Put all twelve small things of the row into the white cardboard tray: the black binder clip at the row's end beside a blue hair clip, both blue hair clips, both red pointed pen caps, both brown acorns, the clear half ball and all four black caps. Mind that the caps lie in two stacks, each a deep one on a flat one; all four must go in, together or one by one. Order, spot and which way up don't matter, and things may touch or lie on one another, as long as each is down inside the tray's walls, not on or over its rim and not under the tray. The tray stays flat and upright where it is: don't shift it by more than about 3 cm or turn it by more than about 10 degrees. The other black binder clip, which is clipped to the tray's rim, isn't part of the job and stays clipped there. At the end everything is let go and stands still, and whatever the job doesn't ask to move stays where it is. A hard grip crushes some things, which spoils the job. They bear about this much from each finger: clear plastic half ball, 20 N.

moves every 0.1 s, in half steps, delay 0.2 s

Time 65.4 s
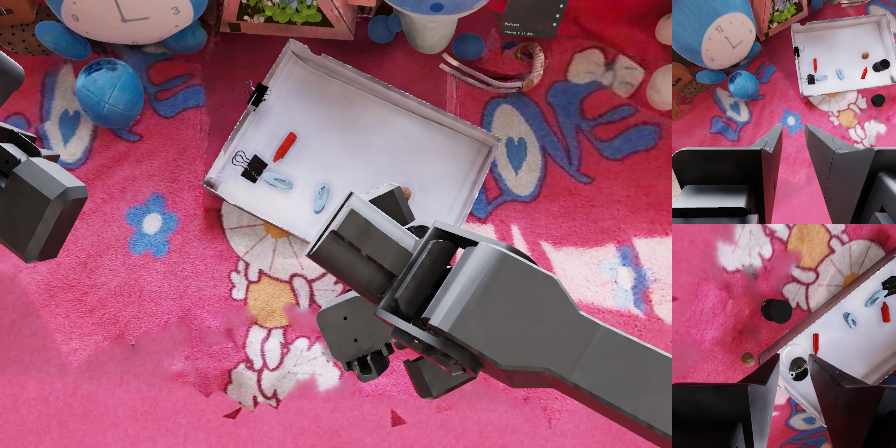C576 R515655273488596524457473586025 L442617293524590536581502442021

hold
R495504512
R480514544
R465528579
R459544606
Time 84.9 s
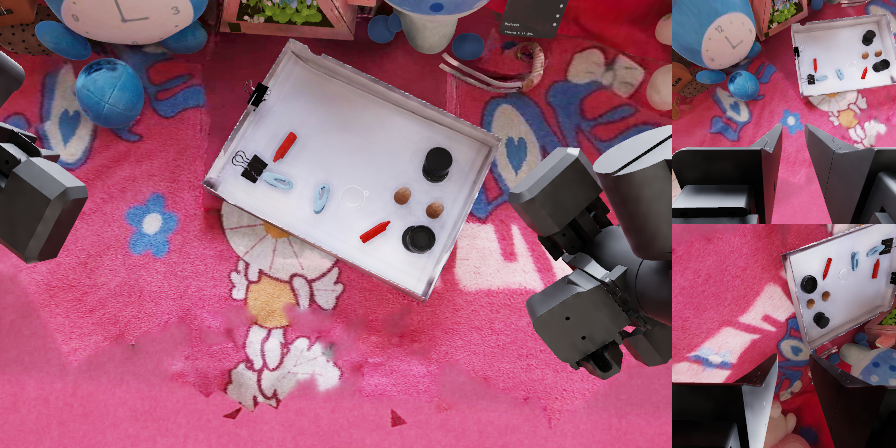C576 R552637280484591538434462565029 L442617293524590536581502442021

done
